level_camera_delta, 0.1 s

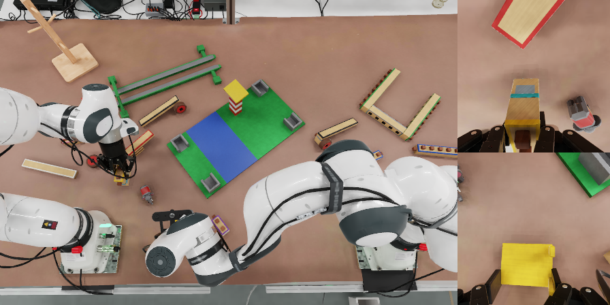R -182 1002 78, -3 96 26, 99 0 11, 66. L -405 968 277, -3 87 -50, 100 0 -6, 32. Camera 1036, -1 94 35, 100 1 0

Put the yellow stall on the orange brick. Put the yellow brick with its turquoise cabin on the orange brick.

R499488498499499500461 L501498498500500500468
